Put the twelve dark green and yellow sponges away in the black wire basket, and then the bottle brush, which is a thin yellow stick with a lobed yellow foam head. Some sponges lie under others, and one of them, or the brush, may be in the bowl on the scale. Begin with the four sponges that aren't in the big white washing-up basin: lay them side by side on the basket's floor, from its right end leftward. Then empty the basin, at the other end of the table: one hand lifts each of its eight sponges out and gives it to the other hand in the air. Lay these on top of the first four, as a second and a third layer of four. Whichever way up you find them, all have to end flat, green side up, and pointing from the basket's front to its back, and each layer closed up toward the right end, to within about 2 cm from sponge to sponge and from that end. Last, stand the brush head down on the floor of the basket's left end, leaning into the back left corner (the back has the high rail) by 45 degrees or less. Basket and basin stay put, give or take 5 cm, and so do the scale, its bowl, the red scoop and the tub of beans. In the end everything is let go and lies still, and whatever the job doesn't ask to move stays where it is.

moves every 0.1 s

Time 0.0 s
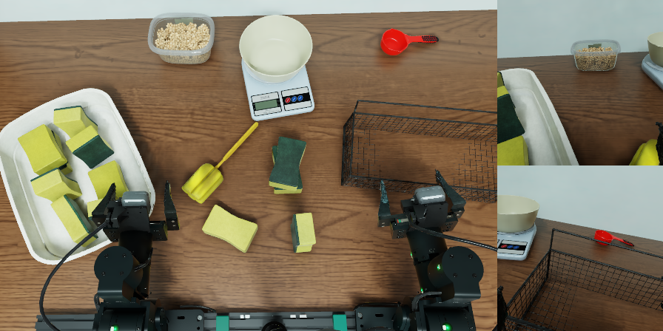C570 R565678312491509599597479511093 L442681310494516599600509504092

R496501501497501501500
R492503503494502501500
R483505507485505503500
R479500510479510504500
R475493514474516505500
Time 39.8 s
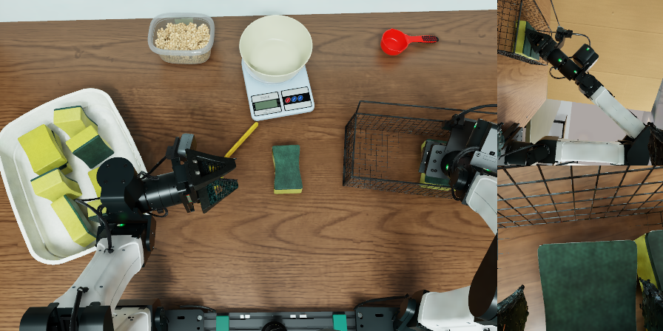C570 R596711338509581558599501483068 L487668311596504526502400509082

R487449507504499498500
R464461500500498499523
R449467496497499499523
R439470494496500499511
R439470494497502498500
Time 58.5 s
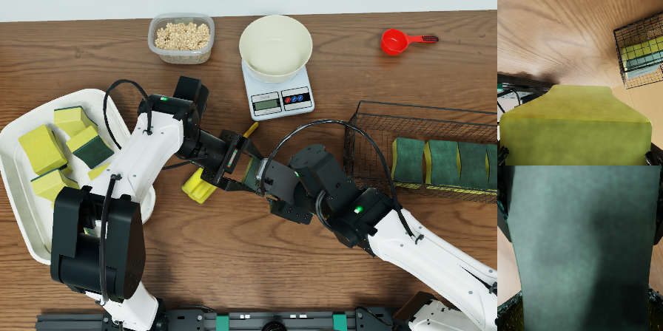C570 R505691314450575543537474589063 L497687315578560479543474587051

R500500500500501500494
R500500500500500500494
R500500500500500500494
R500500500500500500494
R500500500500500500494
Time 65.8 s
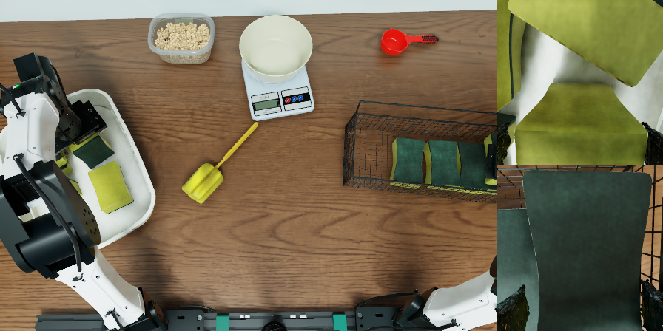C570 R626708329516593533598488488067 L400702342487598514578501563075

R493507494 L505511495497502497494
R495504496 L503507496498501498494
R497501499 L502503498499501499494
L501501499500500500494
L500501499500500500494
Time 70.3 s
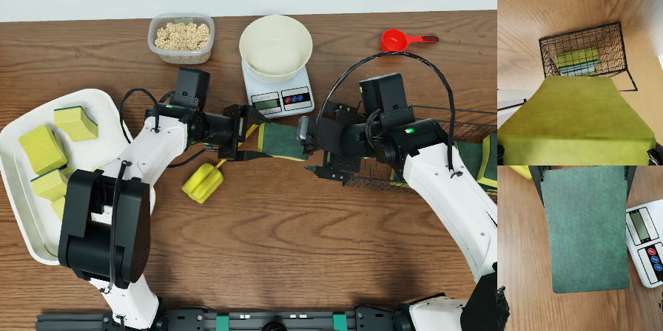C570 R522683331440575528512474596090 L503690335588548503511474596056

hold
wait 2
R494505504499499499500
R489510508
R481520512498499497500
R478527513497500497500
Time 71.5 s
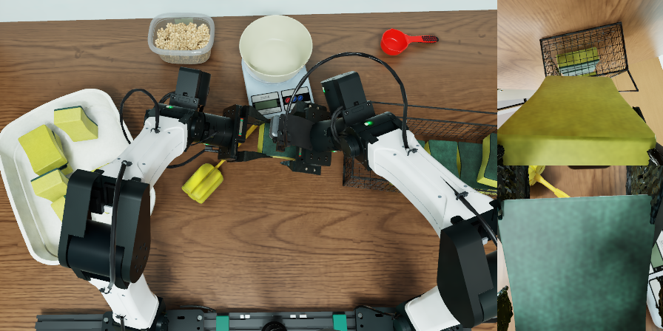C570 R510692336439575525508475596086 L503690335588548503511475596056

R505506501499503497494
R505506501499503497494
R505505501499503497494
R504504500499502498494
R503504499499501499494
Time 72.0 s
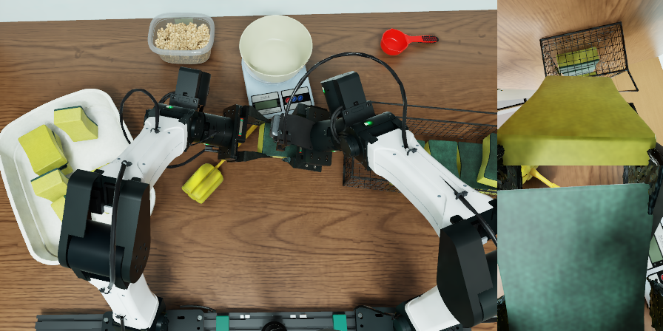C570 R511693337441576526509474596076 L503690335588548503511475596056

R502503499499501499494
R501503498499500499494
R501503498499500499494
R501503498500500499494
R501502499500500499494
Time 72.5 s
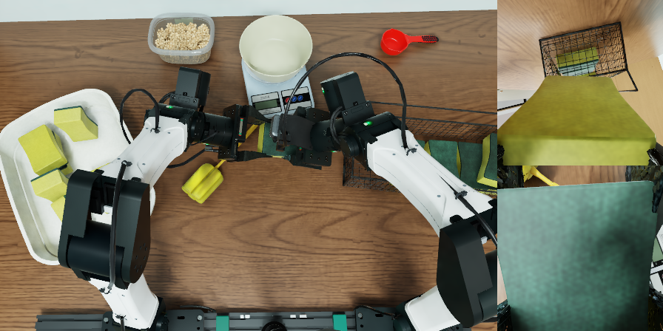C570 R511693337441576526510475596064 L503690335588548503511474596056

R502502499500500499494
R502502499500500500494
R502502500500500500494
R501502500500500500494
R501501500500500500494
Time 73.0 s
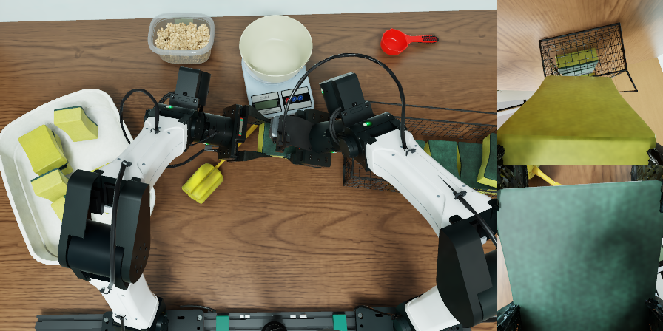C570 R511694336441577525509475596056 L503690336588548503511474596055

R500501500500500500494
R500501500500500500495
R501501500500500500495 L500500500500500500527
R501501500500500500507 L500500500500500500527
L500500500500500500513
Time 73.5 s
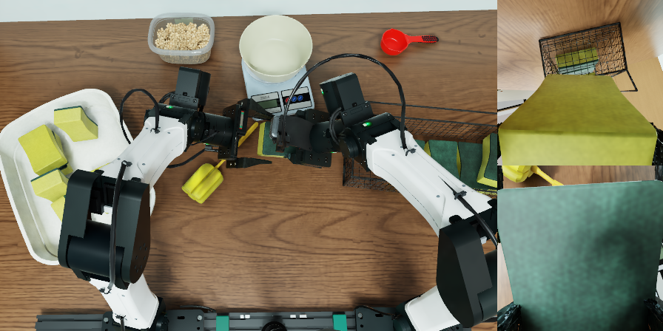C570 R511694336442577526509475596056 L503690336588548503511474596082

hold
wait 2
L494497500
L487493500
R509497499499505501500 L468485500500499503500
R519495498497510501500 L451476504502496505500
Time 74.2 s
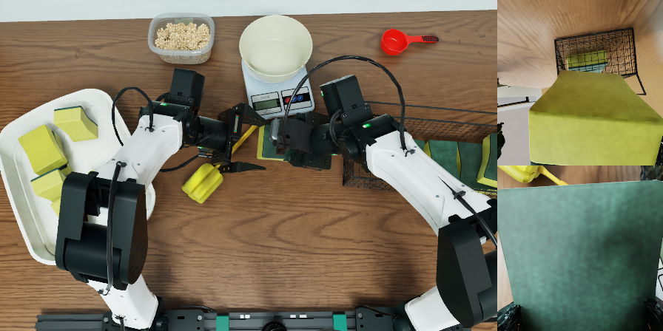C570 R512695335441577524509478597056 L498689331586550499511483598082

R544486500495524500500 L434473507503492513495
R565475501494535500500 L427474508504490520495
R575469497493541501500 L421479508503489528494
R579470496491544501500 L416484507501488533494
R581474495490546501500 L412489505499487536494
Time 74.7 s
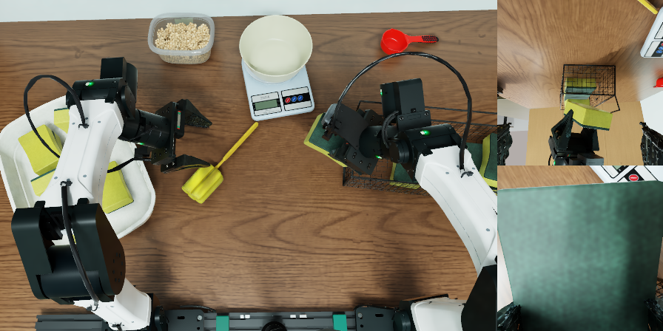C570 R539689334456582538552489585056 L470679329571570505498495600072

R581476495490547501500 L408491503497486537494
R581474495490547500500 L406496500494485538494
R581470497491546500500 L404499498492485539500
R582463501494546499500 L403508495490485539500
R583462502495546498500 L401515494488484539500
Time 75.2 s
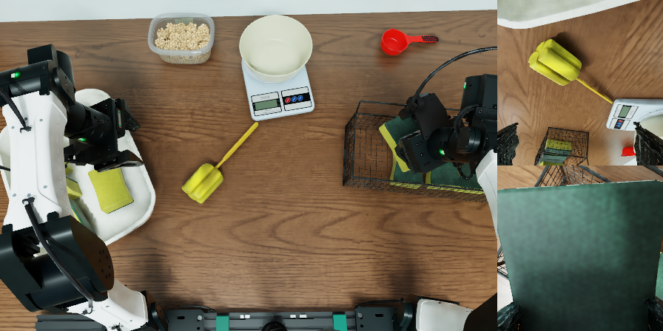C570 R573683330481590540592502539056 L437676326536593509480498598065

R582466500494546498500 L400522491485482538500
R582472499492545498500 L400524489484481538500
R570491498492539498500 L401523488484480538500
R557507499494532497500 L402520489485481538500
R534533498496520497500 L418514491487484532500
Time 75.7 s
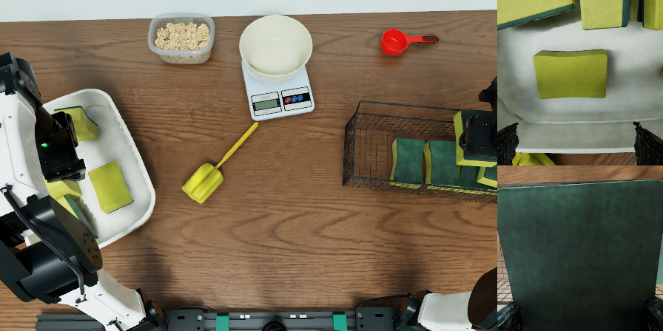C570 R601681330501594534599503490056 L405684321497600495459503591065

R520550500499512497500 L433510493489487526500
R506552494497506499500 L454504496493491518500
R502543491496504500500 L468501499496494513500
R503520495498503499500 L477500501498495509500
R504506497 L481501502498496507500
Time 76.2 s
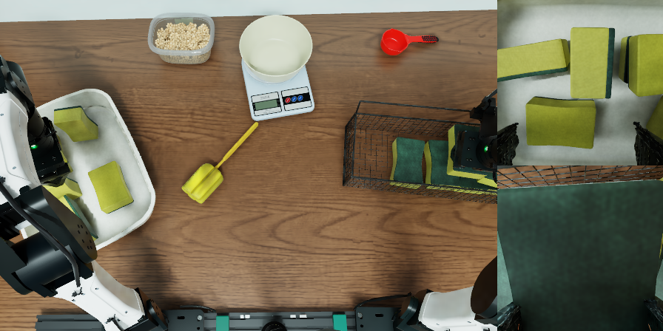C570 R602698330503594533599502484056 L396686319484598488453503588065

R504500499 L482501502498496507500
R504499499 L482501503499496506500
R504499499 L486502501498497505500
R504499499 L491501500499498503500
R503499499 L496500500
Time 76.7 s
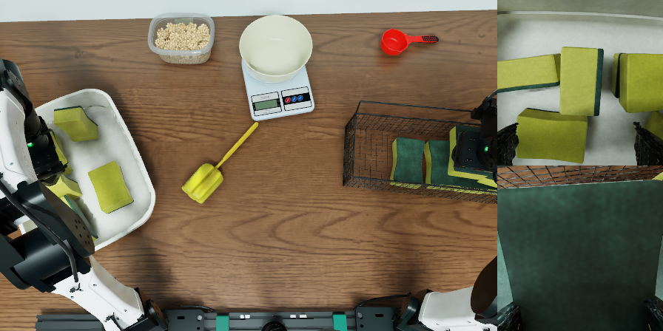C570 R603698329505595532598501482056 L392686319479597486451502587065

R502499500 L498500501
hold
hold
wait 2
R502510500 L499510499500501500500
R504521500 L497521498500502500500
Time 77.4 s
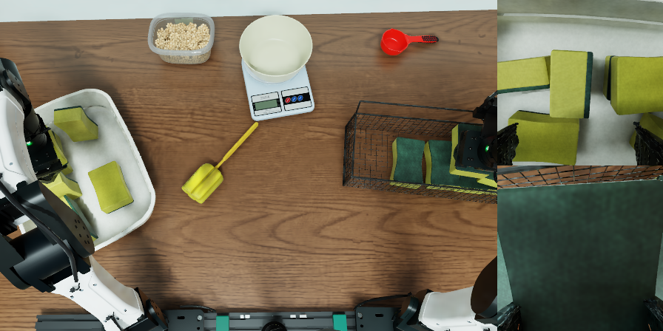C570 R604698330506594534598500482056 L390686321477597488450499587065

R504533496 L496538492498503499500
R503539493497499502500 L497549485495504497500
R506528493498499502500 L498545484494504497500
R510517494498498501500 L500539485494504497500
R509507497499497501517 L502526488495504497495
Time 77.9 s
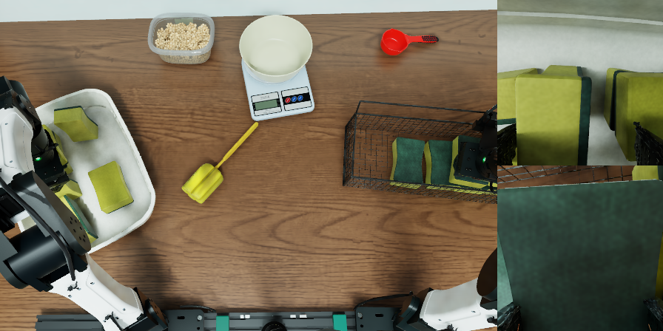C570 R609710328507594532598500478059 L386701320476597490451497587064

R504504499500497501517 L504516488495503497495
R499501502500496501510 L505510490496503498494
R496499503501497501500 L505509491497502498494
R496499503501497501500 L506508491496502498494
R496499503501497501500 L506507492496502498494
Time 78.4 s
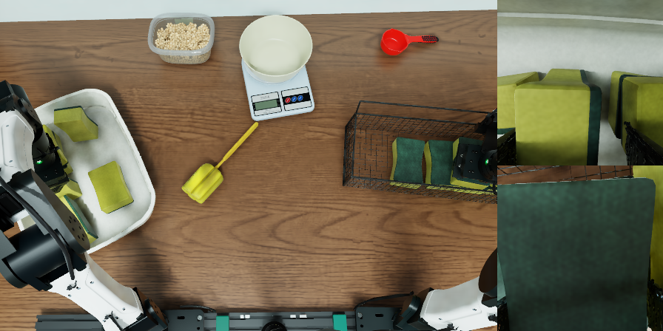C570 R610710328507595531598500478072 L386703319477597489451498587054

R496499503501497501500 L505507492497502498494
R495500503501497501500 L505507492497502498494
R495500503501497501500 L505505493497502498494
R496500503501497501500 L503502497498502499494
R496500502 L502501498499501499494
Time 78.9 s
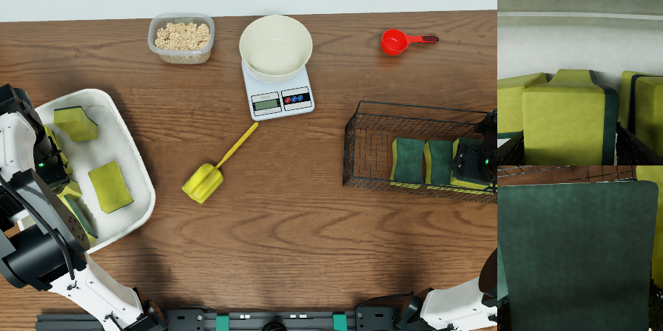C570 R610710328507595532598500480072 L387705318478597487453501588041

R497500502 L502501498499501499494
R498500501 L502500498500500499494
L501500499500500500494
L501499500500500500494
L501499500500500500494
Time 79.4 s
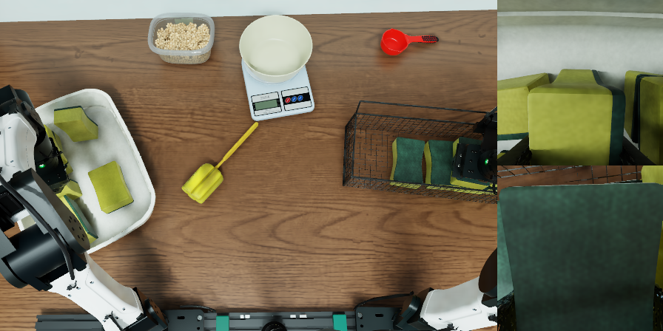C570 R609710328506594532598501481072 L387705317478597487453502588030

L500499501501500500494
L500499501501500500494
L500499500500500500494
L500499500500500500495
L500499501501500500495
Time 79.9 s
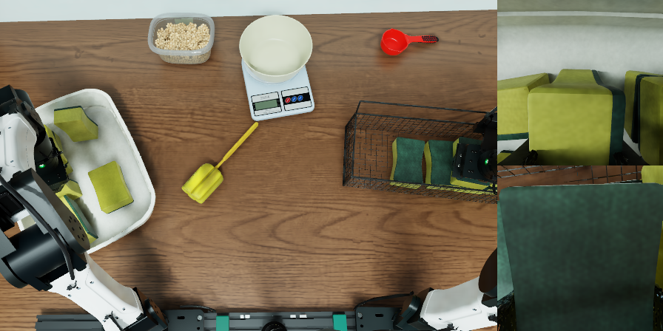C570 R609710328506594532598501481072 L387705317478597487453502588026

R500493500 L500493501501500500507
R500487500 L500488500
R500472501 L500473502
R502456505 L498458504
R494448508505496501500 L495442510505500503500
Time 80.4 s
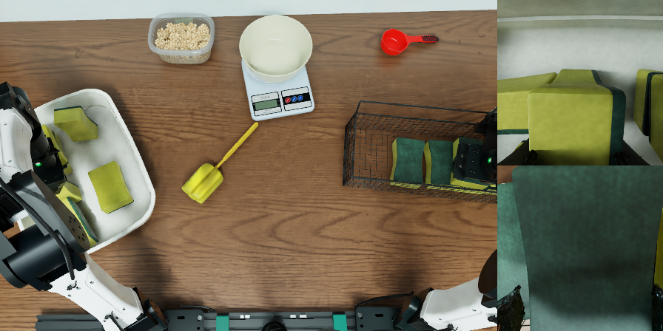C570 R608708326503596527598503481072 L389701315481597482453507588027

R482448508507491503500 L494431511506500504500
R456459505507481511500 L500429511508502502500
R436467502507473517500 L506432510509504500500
R422471501508468522519 L529449508512512492500
R417471502509465525519 L550463508515519484500
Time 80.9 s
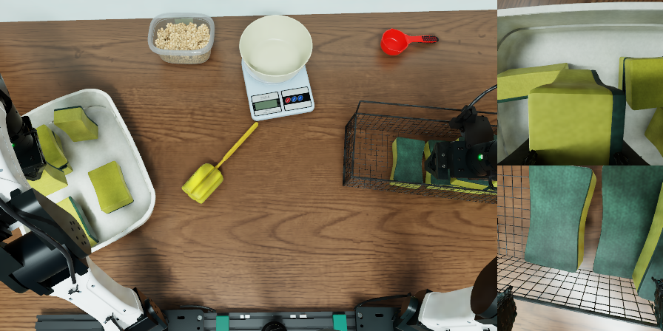C570 R590697324480595525598520503082 L390679316483597485456506589027

R414470501510464527509 L571475506517526477500
R413470501510464528500 L584484504517531472500
R413471500510465529500 L590490502516533469500
R413474499508465530500 L592492502516534467500
R413476497507465530500 L593492502517534466500
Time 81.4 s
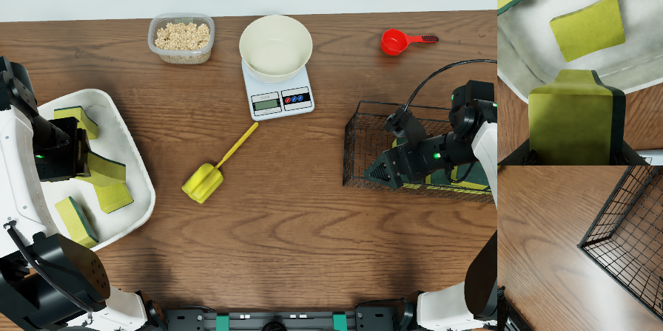C570 R552690320437577504568553550090 L422673316515599505495496600027

R413475496507466531500 L593492501517534466500
R416474496506467531500 L592497501518533466500
R418474496506469531500 L591502502518533466500
R436477499506476526500 L590506501517532466500
R452479499505482521500 L589507499517531466500
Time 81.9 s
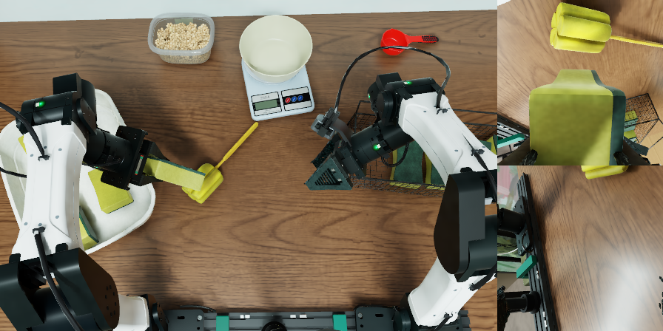C570 R520686316420552472521569569090 L456679316554584505532474591027

R474482502505491514500 L588507496516530466500
R487487505505496509500 L587506494515530465500
R494489504503499506500 L584506494513529465500
R496491504502500504500 L581509493511529466500
R497493503501500503500 L564505493507523472500
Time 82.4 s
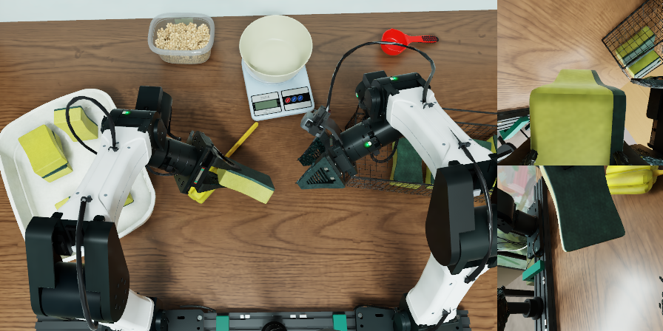C570 R516684316417547470512568573090 L488687315580560491550443565027

R497493503 L549500493504517477500
R498494502 L529494497503509483500
R498496501 L517493498501505488500
L509493498500502492500
L507495499500502494500
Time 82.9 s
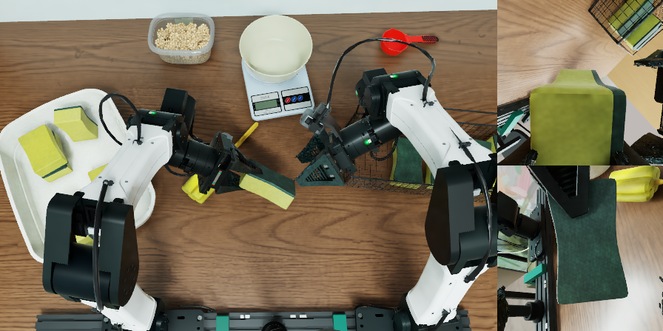C570 R515682317416545470510567573090 L496687314585550485549435558027

L507496499499501494500
L507496499499501495500
L506497499499501496500
L504498499
hold
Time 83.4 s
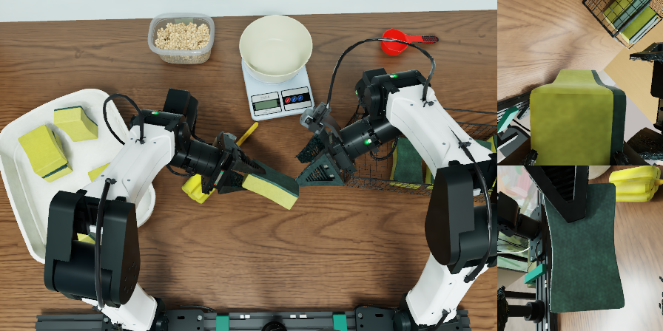C570 R515682317416545470510567573090 L497686314587546483546433558027

hold
hold
hold
hold
R493504498500500501500
R486508496501501503500
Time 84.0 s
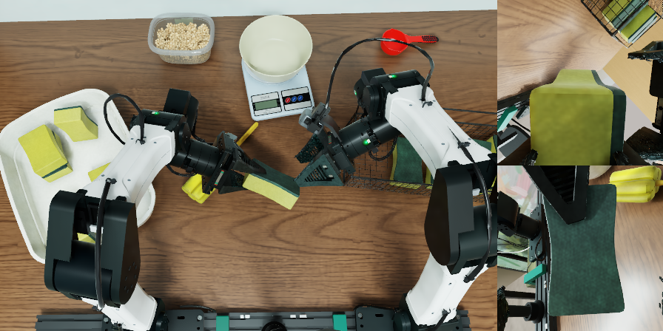C570 R514682317416545470509566575090 L498686314587545483546433558027

R474514491500501503500
R468517483496502503500
R471511481494502502500
R477503482493503500500
R488498488494504500495
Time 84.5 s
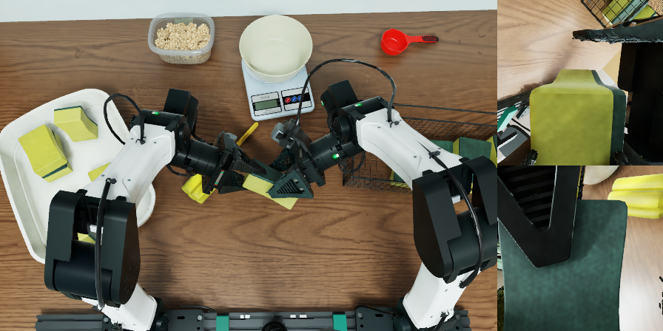C570 R502690314415543470506564576090 L498686314587546483546433558027

R496495490495504500495
R501495493496503500494
R502494494498502500494
R502494495500501501494
R502494495500501501494
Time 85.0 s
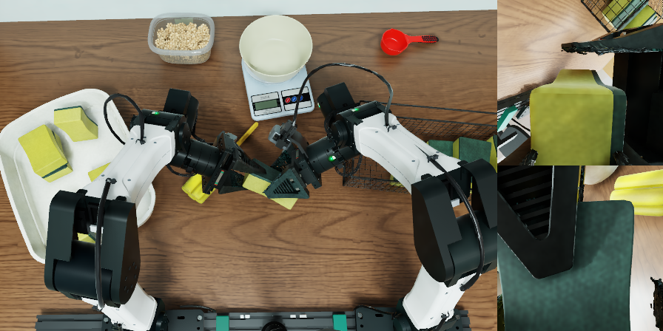C570 R501690313415543470508567573079 L498686314587546483546433558027

R502494495500501501494
R502495496501501501494
R501498498501500501494
R501500499500500500494
R501501500500500500494
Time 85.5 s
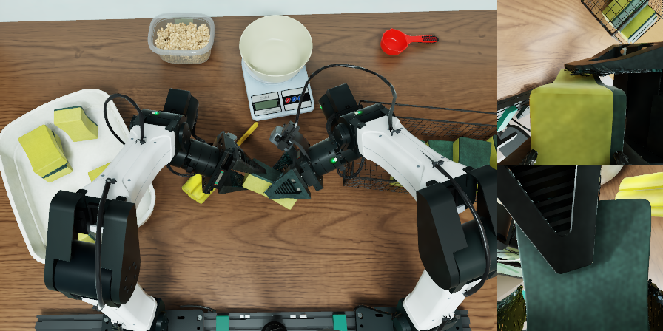C570 R501689312414542471508567574068 L498686314587546483546433558027

R501501500500500500494
R500501500500500500494
R500501500500500500494
R500501500500500500494
R500500500500500500494
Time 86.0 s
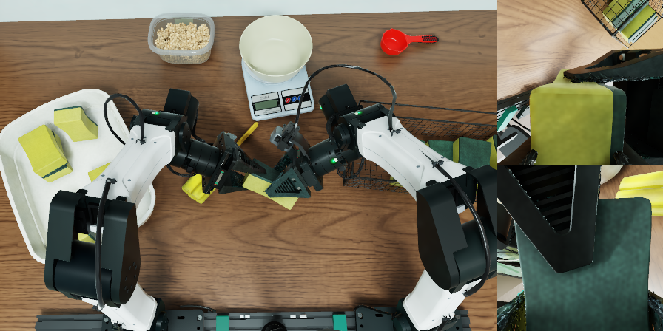C570 R501689312414542471508567573058 L498686314587546483546433558027

R500500500500500500494
R500500500500500500494
R500500501500500500494
R500500500500500500494
R500499500500500500494
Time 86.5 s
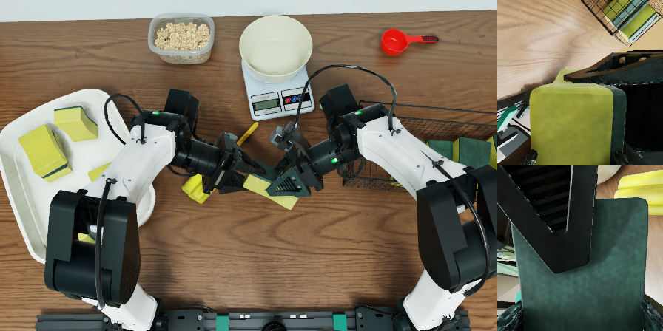C570 R502689312414543471508567574050 L498686314587546483546433558027

R500499500500500500494
R500499500500500500495
R500499500500500500507 L499500501500500500530
L499500501500500500530
L499500500500500500515
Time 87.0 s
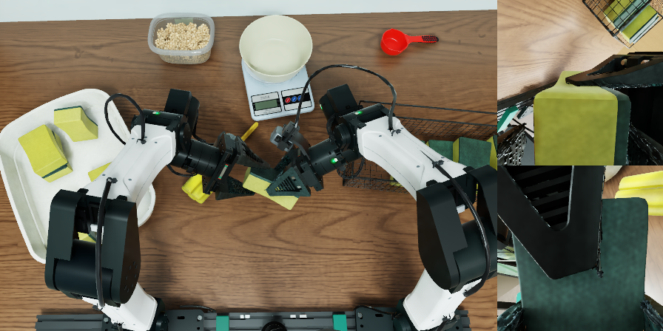C570 R502689312414542471508567574050 L498687314587546483547433558056

L500499500
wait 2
L494495501
L488492503
L471488509504500502500
L456487515507501504500
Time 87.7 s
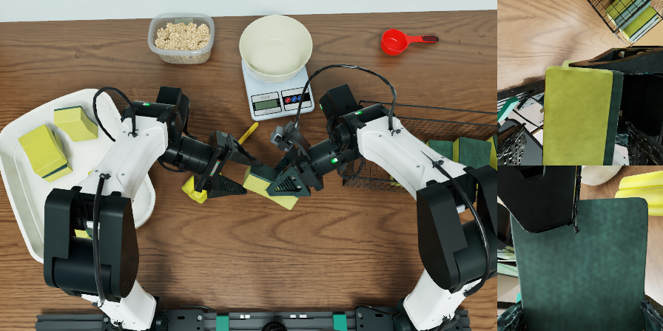C570 R502689312414542471508567574050 L494684314587546481547436561056

R502494501 L441493522514503511500
R504488502500502499500 L433501527520506517500
R520484507502510494500 L427508527522509523500
R536481514504517489500 L424511525522510527500
R560492519502528481500 L421513524520509530534
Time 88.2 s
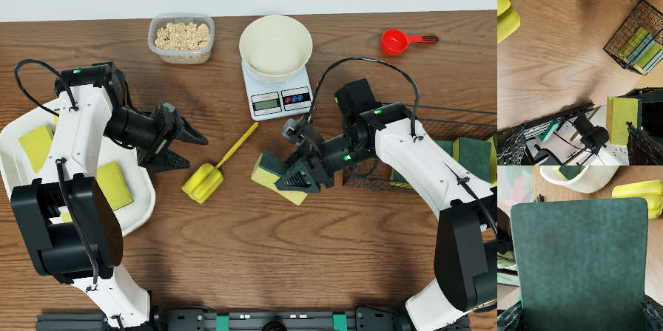C570 R508682314413547482518563575050 L464681326573568493563438547066

R573508519499534476500 L420513522518509531534
R581520519496538472500 L419513521516508531515
R584523521496540471500 L418512521515507531500
R586522522496541471500 L417511522514507531500
R588521522497542471500 L417510524515507532500
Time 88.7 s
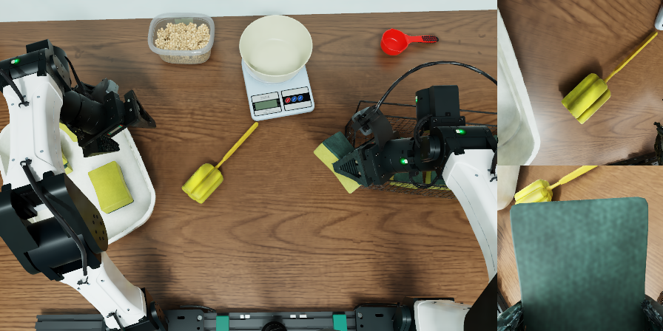C570 R539683322433570522569548554050 L433683337542590509585457530090

R590521521497542471500 L417510524514507531500
R592520519496542471500 L417508523513506531500
R593520518496543471500 L419507522513505530500
R594519517496544471500 L421507520512505529500
R586524513496541473500 L438506513508504524500
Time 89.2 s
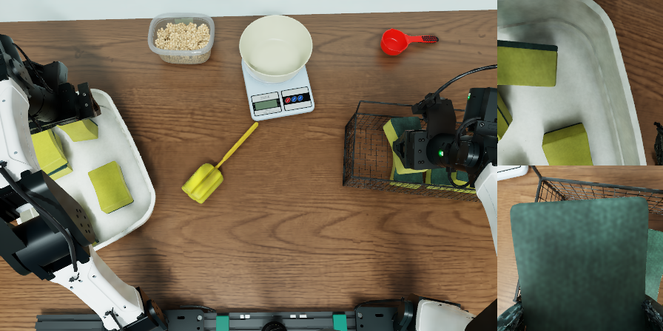C570 R572687332478584549598519511050 L401685349506595530597487519090

R579530509496537476500 L454506506504504518500
R557537502494527484500 L475506501500503511500
R538540496493519490500 L486507497498502506500
R523531494494512494500 L492507497498500503500
R515520495495508496500 L493506497
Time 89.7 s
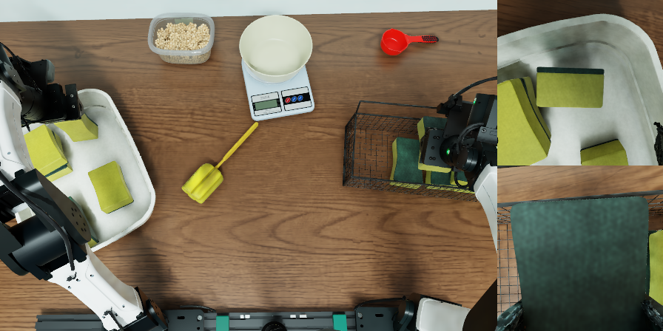C570 R586695335502586551599505488050 L394686350497594533599497515090

R513514497495506496500 L494505497
R511512498496506497500 L494505497
R511512498496505497500 L496506496
R510511498497505498500 L498505497
R508509498497504498500 L500506497
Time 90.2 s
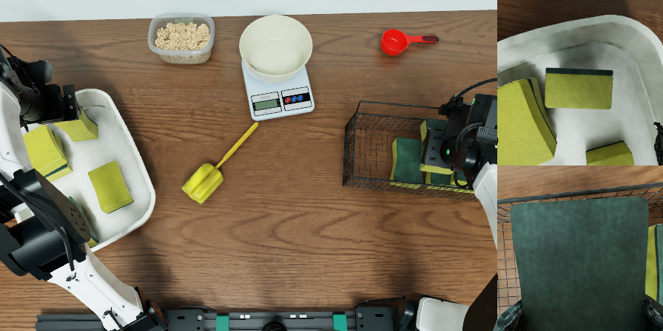C570 R588697335506587549599502484050 L392686350495594533599499516090

R505506498498503499500 L500504498
R503504499 L501502499
R501502499
hold
hold
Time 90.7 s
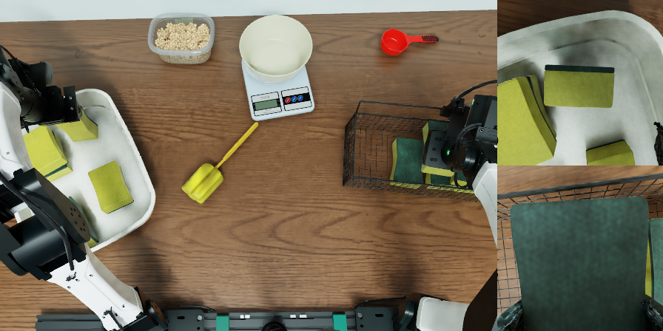C570 R589698334508588547598501482050 L392687350496595532599499516090

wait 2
R499510500 L500510502
R500521500 L499520505500501500500
R500531498 L499535508
R500536497 L500545511
R505526496 L502542510
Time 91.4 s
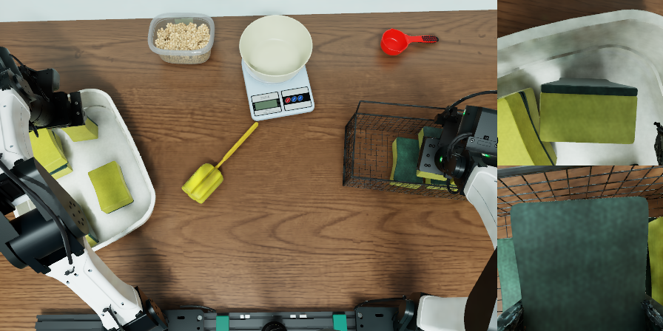C570 R590708334509587548598501481050 L390699353495594533599500516090

R509515496 L503534508
R508505498500498500517 L503517506499501500495
R503501501500497500517 L504507505500501500495
R497501501500496500510 L505501504500501500494
R494500502500496501500 L505500504500501500494
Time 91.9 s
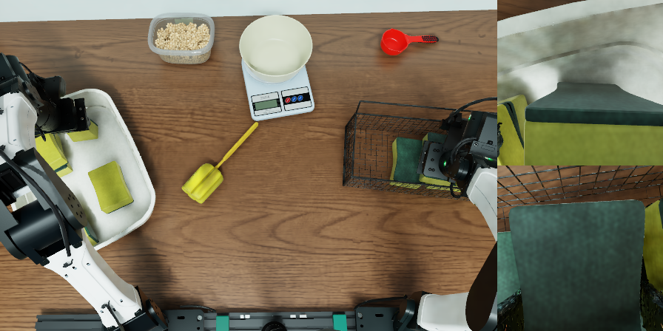C570 R593710333510588547598500479066 L390705353495595532599499516082

R494500502500497501500 L505500504500501500494
R494500502500497501500 L505500504500501500494
R494500502500497501500 L505499504501501500494
R495500502500497501500 L504499503501501500494
R495500502500497501500 L502499502501501500494
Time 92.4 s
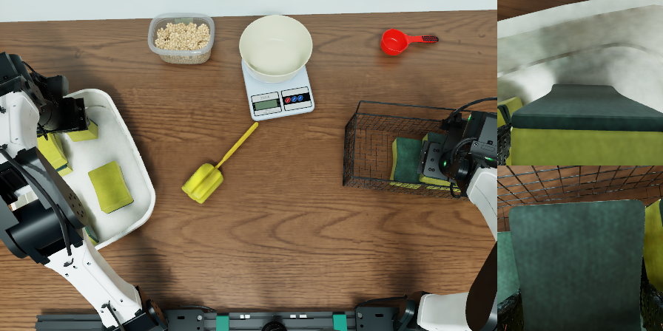C570 R593711333510588547598500479066 L391705354496595532599499515071

R495499502500497501500 L501499501500500500494
R496499501 L501499501500500500494
R497499501 L501499501500500500494
R498499501 L500499501500500500494
L500499500500500500494
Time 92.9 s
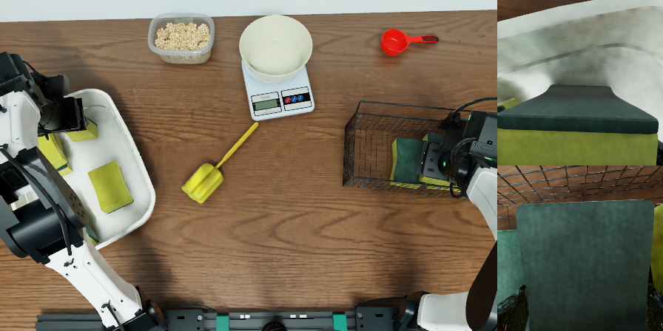C570 R593711333509588547598501481066 L391705354496595532599499515059

L499499500500500500494
L499499500500500500494
L499499500500500500494
L499499500500500500494
L500499500500500500494
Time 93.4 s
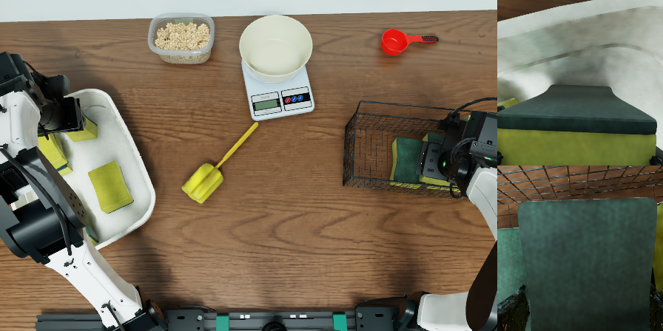C570 R592711333508588547598501481066 L391705354496595532599499515050

R500498501 L499499500500500500494
R500498501 L499499501500500500495
R501492502 L499494501500500500495
R501485502 L499488501501500500507
R502469504 L499473502
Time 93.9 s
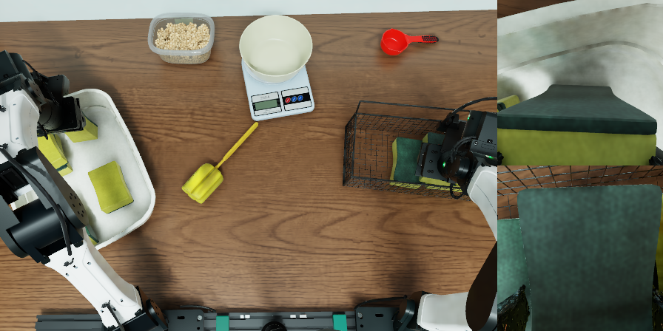C570 R592711331507590543598501481066 L391705354497595530599499515050

R502455506504500498500 L498460502
R491450511504501500500 L499444504504500502500
R479453513502503502500 L501434505505501502500
R457466513497506507500 L517434501509505503500
R442475514492511511500 L532437498514510504500
